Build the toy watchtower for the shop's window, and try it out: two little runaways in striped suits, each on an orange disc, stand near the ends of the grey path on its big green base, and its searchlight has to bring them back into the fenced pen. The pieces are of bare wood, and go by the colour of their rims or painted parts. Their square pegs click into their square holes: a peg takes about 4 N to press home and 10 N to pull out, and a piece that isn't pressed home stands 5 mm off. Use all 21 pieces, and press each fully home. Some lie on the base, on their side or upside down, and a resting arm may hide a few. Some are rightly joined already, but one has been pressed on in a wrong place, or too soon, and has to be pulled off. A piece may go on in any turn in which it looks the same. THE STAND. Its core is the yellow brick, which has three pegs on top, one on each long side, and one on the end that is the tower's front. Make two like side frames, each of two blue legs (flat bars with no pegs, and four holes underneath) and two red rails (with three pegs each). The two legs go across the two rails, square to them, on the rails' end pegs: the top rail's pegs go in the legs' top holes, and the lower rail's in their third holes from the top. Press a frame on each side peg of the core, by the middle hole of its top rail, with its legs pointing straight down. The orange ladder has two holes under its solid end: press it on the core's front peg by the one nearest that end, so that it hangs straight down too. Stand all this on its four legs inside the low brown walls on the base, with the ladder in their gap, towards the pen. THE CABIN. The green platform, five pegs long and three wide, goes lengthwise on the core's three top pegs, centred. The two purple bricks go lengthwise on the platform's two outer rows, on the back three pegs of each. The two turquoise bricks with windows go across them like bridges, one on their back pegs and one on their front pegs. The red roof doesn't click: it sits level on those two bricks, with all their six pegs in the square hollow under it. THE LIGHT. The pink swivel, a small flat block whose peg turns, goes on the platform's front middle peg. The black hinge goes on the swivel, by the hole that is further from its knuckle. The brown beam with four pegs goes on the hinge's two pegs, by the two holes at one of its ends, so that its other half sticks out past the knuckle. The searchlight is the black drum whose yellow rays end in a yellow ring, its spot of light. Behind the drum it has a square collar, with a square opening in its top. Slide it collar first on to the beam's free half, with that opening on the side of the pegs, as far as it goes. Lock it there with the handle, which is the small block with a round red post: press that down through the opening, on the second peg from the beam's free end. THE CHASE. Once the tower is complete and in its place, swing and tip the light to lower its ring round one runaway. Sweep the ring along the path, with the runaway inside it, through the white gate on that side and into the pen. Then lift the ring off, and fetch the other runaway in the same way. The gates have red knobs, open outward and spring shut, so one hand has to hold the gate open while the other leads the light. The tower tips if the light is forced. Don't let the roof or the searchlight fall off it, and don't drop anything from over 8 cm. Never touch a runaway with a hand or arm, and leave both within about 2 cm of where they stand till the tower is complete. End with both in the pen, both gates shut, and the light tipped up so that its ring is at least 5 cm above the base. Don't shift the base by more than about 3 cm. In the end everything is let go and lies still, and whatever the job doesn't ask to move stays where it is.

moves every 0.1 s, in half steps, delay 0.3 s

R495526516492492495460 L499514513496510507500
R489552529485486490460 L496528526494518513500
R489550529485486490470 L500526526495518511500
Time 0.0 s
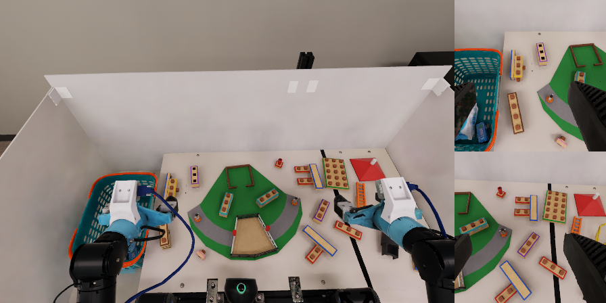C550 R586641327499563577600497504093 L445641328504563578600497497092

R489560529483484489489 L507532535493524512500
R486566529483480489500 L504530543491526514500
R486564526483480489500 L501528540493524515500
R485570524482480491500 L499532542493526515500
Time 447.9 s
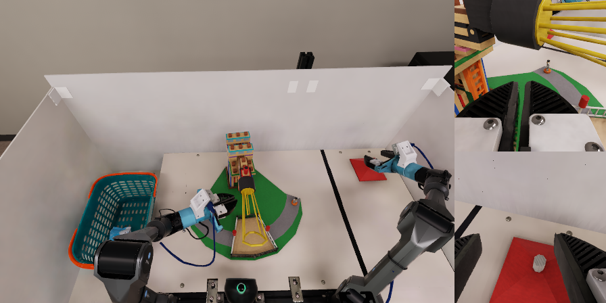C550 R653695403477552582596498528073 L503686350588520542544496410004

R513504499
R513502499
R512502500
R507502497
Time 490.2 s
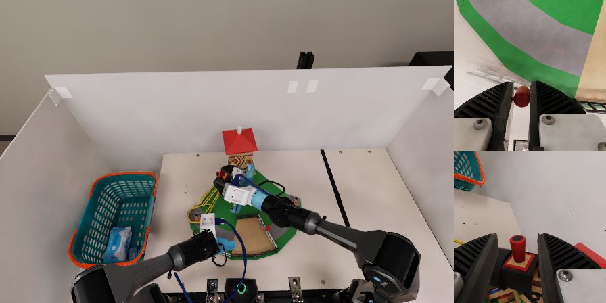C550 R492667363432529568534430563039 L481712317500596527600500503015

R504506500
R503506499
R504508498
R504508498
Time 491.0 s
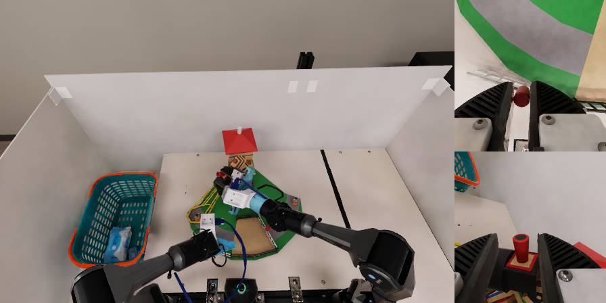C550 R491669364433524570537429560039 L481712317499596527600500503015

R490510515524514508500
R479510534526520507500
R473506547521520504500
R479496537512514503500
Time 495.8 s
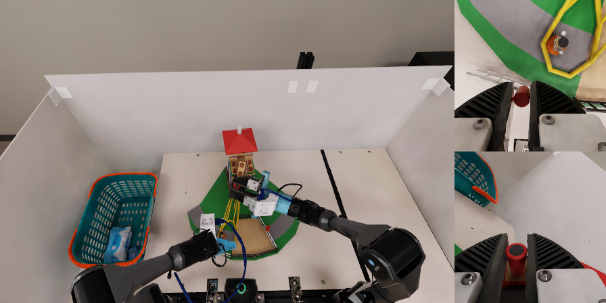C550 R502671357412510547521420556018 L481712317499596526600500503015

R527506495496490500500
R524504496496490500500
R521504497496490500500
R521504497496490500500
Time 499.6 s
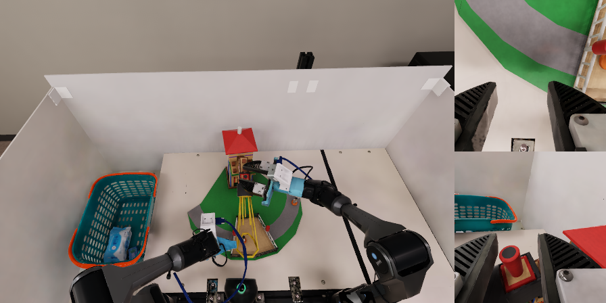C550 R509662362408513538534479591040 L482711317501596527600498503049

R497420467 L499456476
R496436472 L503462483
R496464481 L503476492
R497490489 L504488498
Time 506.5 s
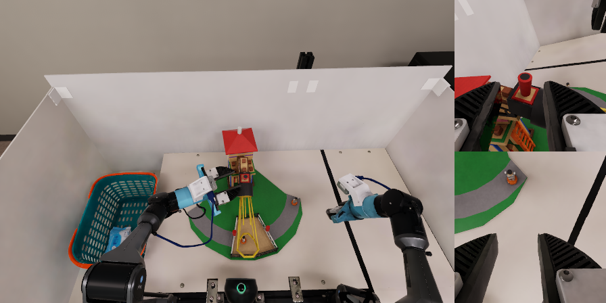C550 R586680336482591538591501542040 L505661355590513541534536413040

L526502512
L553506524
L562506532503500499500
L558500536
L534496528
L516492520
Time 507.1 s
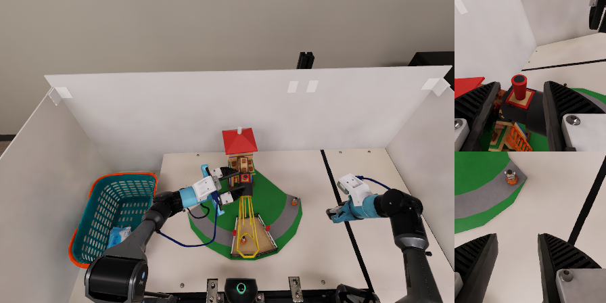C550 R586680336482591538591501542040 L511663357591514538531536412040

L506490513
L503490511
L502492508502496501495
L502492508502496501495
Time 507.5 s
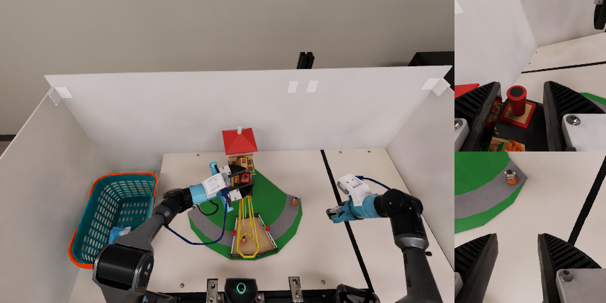C550 R586680336482591538591501542040 L515664359591514539532536412040

L502492508502498501495
L501492506501498498495
L502494501501500498495
L501498498498500499495
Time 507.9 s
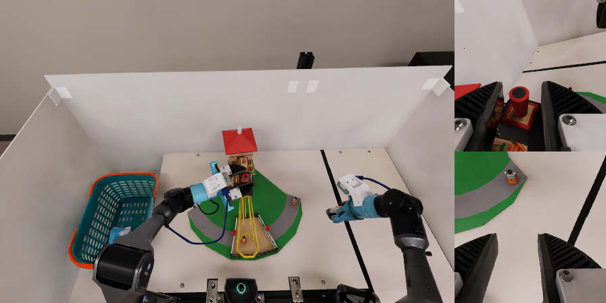C550 R586680336482591538591501542040 L515664360591514540532537413036

L499502497500500500495
L498502499500500500495
L498502499500500500495
L501500498500500500495
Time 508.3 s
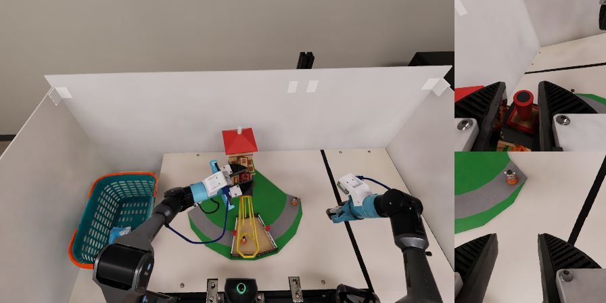C550 R586680336482591538591501542040 L515663361591513540533537413029

L501502498500500500495
L498502499500500500495
L498500499500500500495
L498500499500500500495
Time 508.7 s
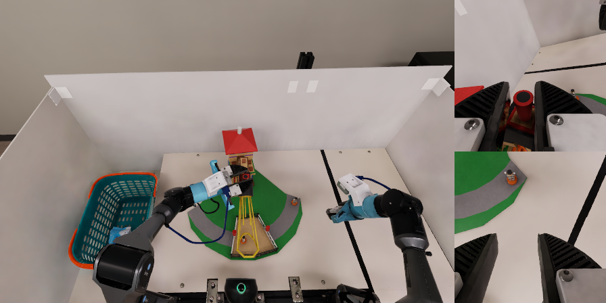C550 R586680336482591538591501542040 L515663361591513540533537413021

L497500501500500500495
L499500502500500500495
L500500500500500500495
L511500502500492500508
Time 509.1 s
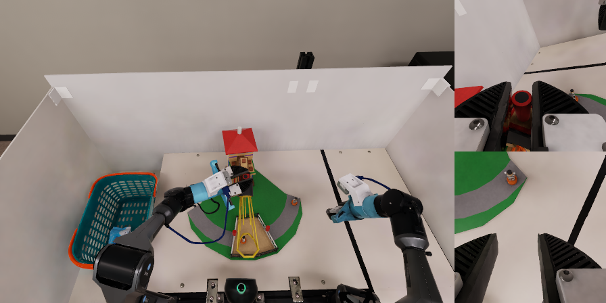C550 R586680336482591538591501542040 L516663360591513540533537413018

L521498504500486500500
L529498506501480498500
L531498510501478498500
L532496513501476498500
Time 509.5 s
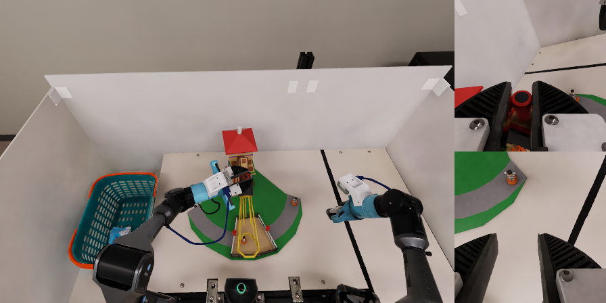C550 R586680336482591538591501542040 L516663360590513542535537414018

L531496515500476500500
L529496518498474499500
L528496520498474499500
L526494523498474499500
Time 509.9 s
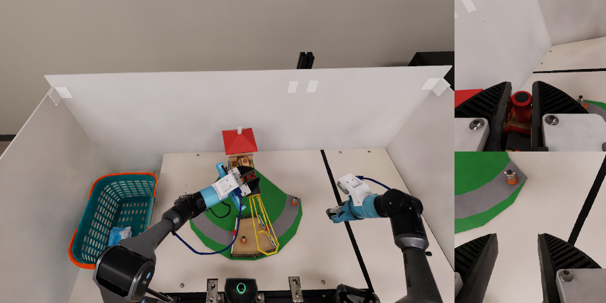C550 R586680336482591538591501542040 L522663362585512552545537419018

L527494524501476498500
L527494529501476498500
L527494529501476498500
L525494532499474497500
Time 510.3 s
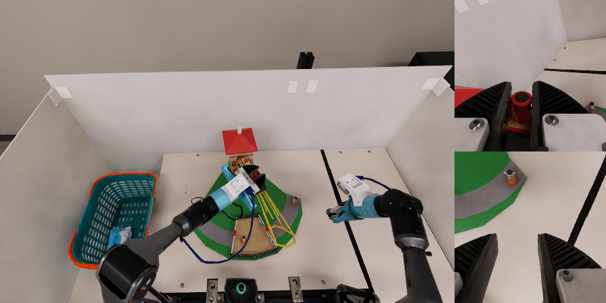C550 R586680336482591538591501542040 L526663364576513563556536425018

L524494534499474497500
L521494534499474497500
L518494535499474497500
L513492525500484500500
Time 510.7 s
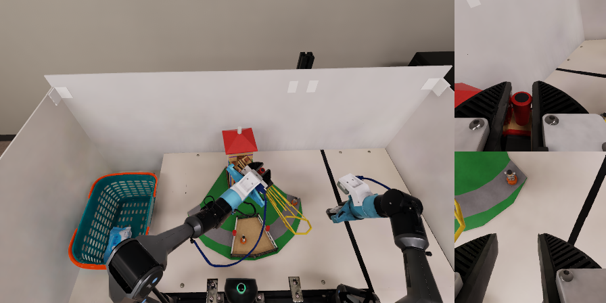C550 R586680336482591538591501542040 L530663368567512573566535434018

L508492524501484498500
L509492522501484498500
L508492524501484498500
L504492519502488497500
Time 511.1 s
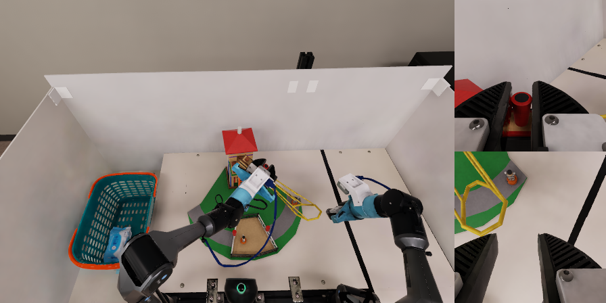C550 R586680336482591538591501542040 L533663372558513580574534441018

L503490518502488497500
L504490519504486498500
L504488524504484498500
L504490524504486498500
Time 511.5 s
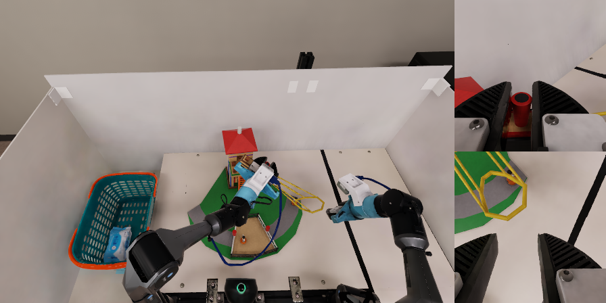C550 R586680336482591538591501542040 L534663375552514584578533447018

L501488517504490498500
L500488512504494498500
L499488509504496498500
L499488509504496498500
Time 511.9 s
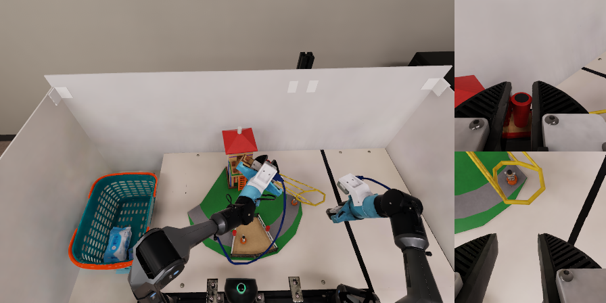C550 R586680336482591538591501542040 L535663377547514587581532451018

L500488507506498499500
L499488506506498499500
L500490504
L501490503
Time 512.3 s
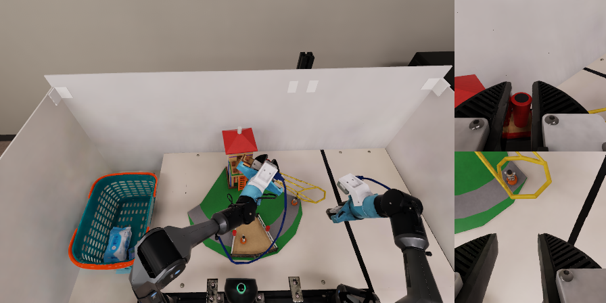C550 R586680336482591538591501542040 L535663378546514588582532452018

L501492503
L502492501
L500492500
L500492500
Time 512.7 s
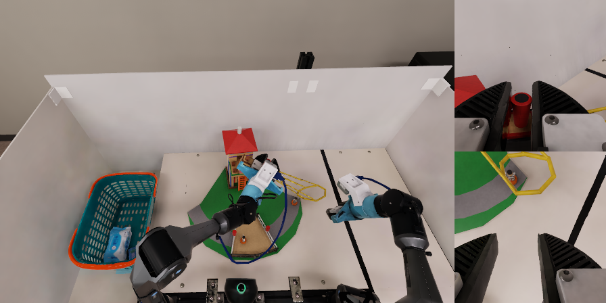C550 R586680336482591538591501542040 L535663378545513588582532453018

L500494500
L500494500
L500494500
L500494500
L500494500
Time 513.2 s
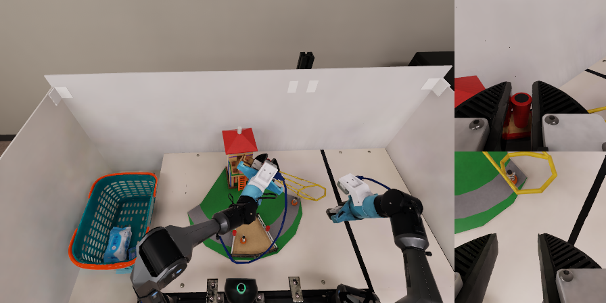C550 R586680336482591538591501542040 L535663378545513588582532453018

L501496498
L501496498
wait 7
L501500498504502505500
L505502496507504511500
L509508494510504518500
L511512493513504525500
L514518492515504528500
L517520492516506531500
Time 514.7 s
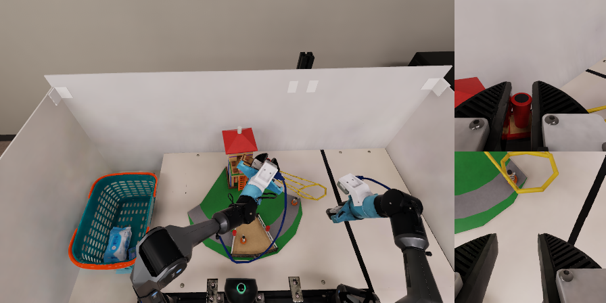C550 R586680336482591538591501542040 L535663379545512588581534453018

L518524490518506532500
L519526488516506531500
L519530488515506533500
L519532488515506533500
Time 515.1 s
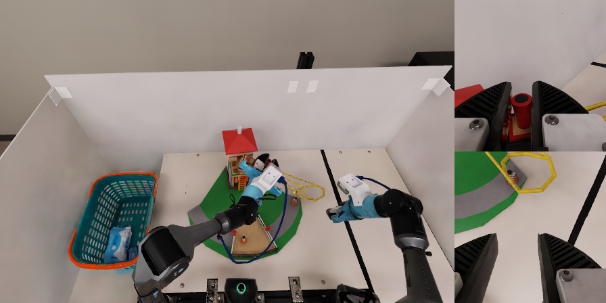C550 R586680336482591538591501542040 L536664379546511588574550455018

L517534487515506533500
L517534487515506533500
L515536488515506533500
L514536490515506533500
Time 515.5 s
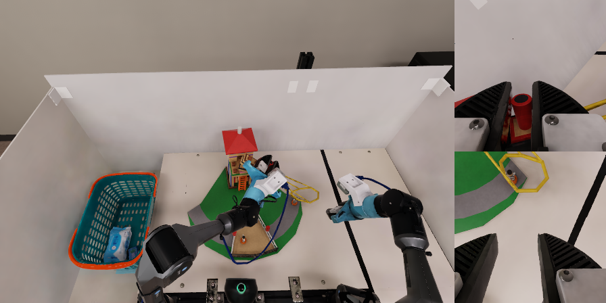C550 R586680336482591538591501542040 L538665378546510588566563458018

L511532490508504524500
L508526491505502515500
L505522492501502510522
L504520493499502506522
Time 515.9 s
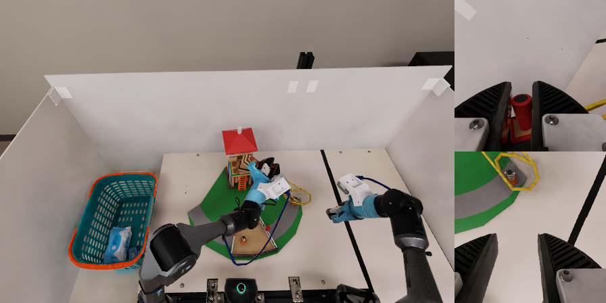C550 R586680336482591538591501542040 L539668377547510588554575463018

L505524492497502505513
L504526493495502504500
L504526493495502504500
L500524496495500504500
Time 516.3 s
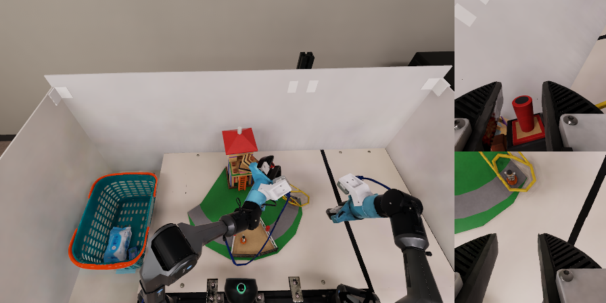C550 R586680336482591538591501542040 L540668377547508588551579465038

L501522498
L493514481494504501500
L482506465492508497500
L479498466484516495500
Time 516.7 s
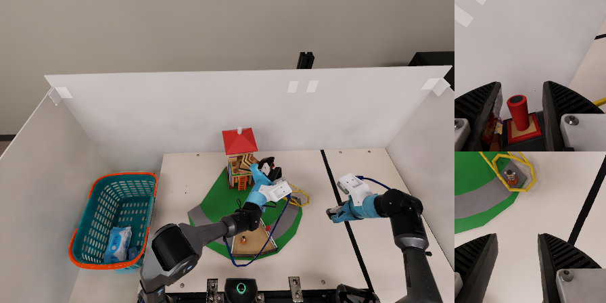C550 R586680336482591538591501542040 L541669376548509587550579464039

L485486474479524492500
L491480480471528494500
L491478485467528496500
R473512497503494502500 L491472485467524500500
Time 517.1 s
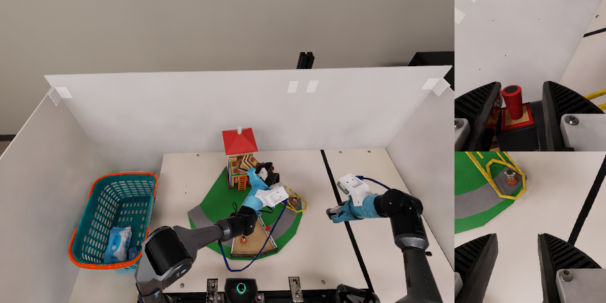C550 R586680336482591538591501542040 L538671372552514584548577458039

R445524494505488503500 L491464487468518506500
R442528492504486505500 L491462492477512507500
R435532487506486506500 L492460495482504510500
R429534489507486507500 L492460495485498512500
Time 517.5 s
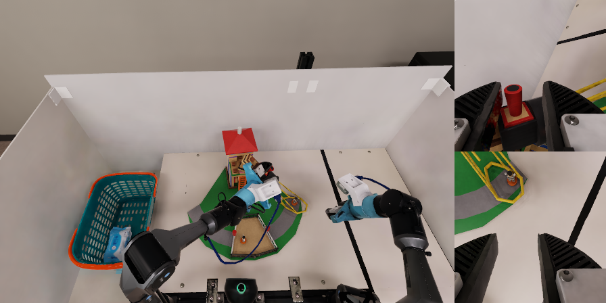C550 R585681336481590539590500544040 L537670369564528572540567438039

R420538488509484508500 L493456496486496515500
R440528491506488506500 L491462499491494511500
R441528489506488506500 L488464500495488511500
R434530489507488504500 L491464499496484514500
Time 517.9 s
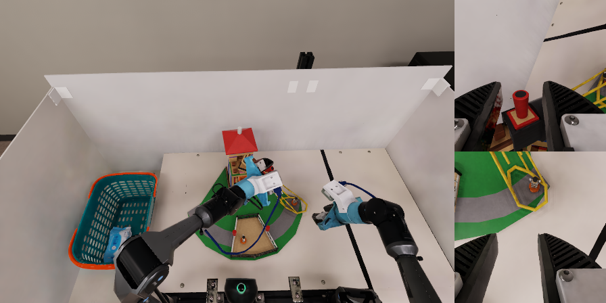C550 R574686335475589539586501552040 L537665368564540565533562429039

R423538487507484507500 L491460499497480517500
R444530491506490506500 L492468502500484512500
R447530490507488504500 L491478504501482510500
R435534490507486504500 L492486505501478510500
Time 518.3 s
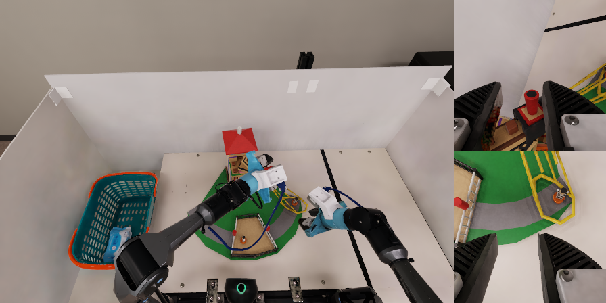C550 R562691334469586540581502559040 L536660368557547568532563429039

R428540488507484504500 L492482505503476511500
R445534489503488502500 L490482505502480508500
R456530491503490502500 L490486505502486504500
R462528493503492502500 L491492506500492500500
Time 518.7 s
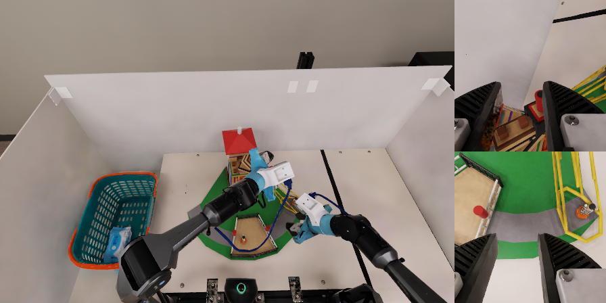C550 R552696333463583541576501565040 L536657367547550573534566433039

R465528492503492502500 L494496506
R468524491502494501500 L495496504
R475520491502494501500 L495494504
R479518492 L495494504
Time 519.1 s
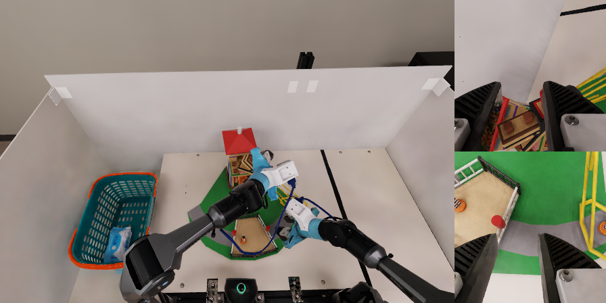C550 R543700332459581541571500570040 L536655368542550576536568436039

R485518493500496500500 L496496502
R485516493500496500500
R486516491
R486516491500496500500
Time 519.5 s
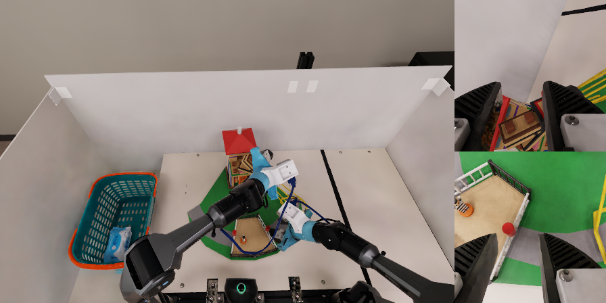C550 R539702331457580541570500572040 L535654368541550576537568436039

R491516492
R497514493
R500510493
R503508492
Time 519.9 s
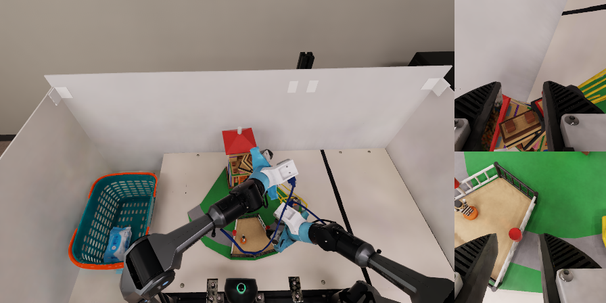C550 R536703331456580541569501573040 L535654368541550576537567436039

R503508492
R501508494
R502504497
hold
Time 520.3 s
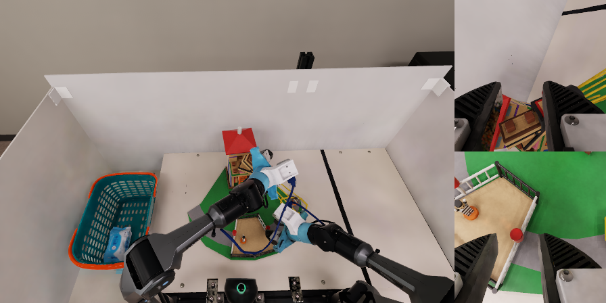C550 R536704331456580541569501573040 L535654368541550576537567436039

hold
hold
hold
R489516510
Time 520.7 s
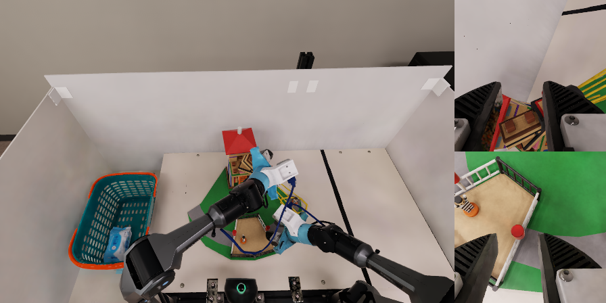C550 R536704330456580540568501573040 L535654368541550576537567436039

R477534518
R472540522
R472538522
R482522514
R490510508
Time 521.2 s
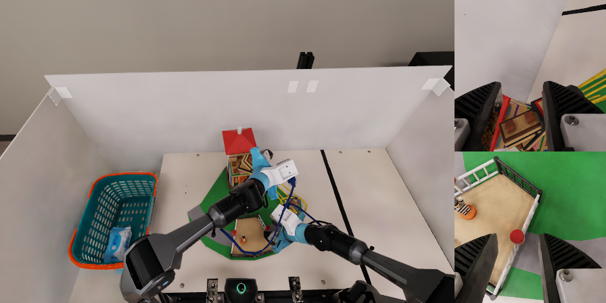C550 R534708332456580540568501573040 L535654368541550576537567436039

R495500504
R496500502
R497500501501498498495
R497500501500498500495
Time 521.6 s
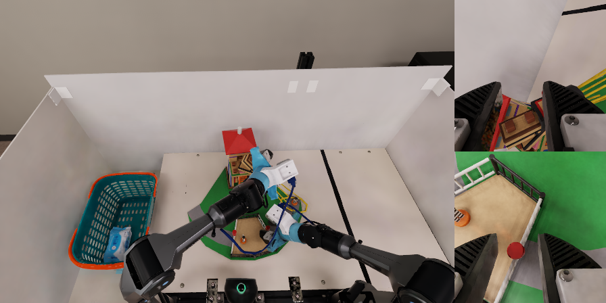C550 R532711334456580540568501573040 L535654368541550576537567436039

R497498501500498500495
R499498502500498500495
R499498502500500500495
R499498502500500500495
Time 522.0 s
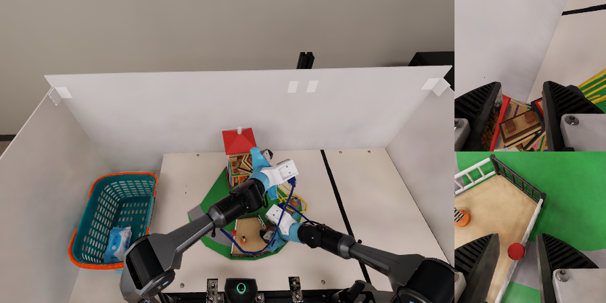C550 R532712334456580540568501573036 L535654368541550576537567436039

R499498502500500500495
R499498502500500500495
R500498500500500500495
R500500500500500500495
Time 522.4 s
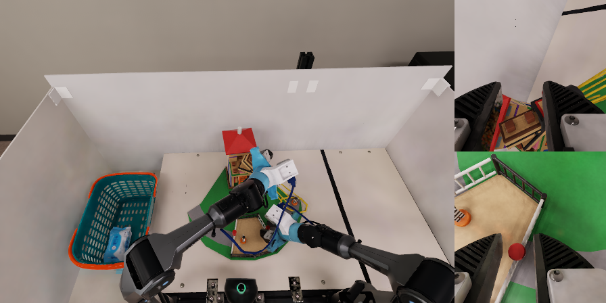C550 R532712334456580540568500574028 L535654368541550576537567436039

R500500500500500500495
R500500500500500500495
R498500499500500500495
R500500500500500500495
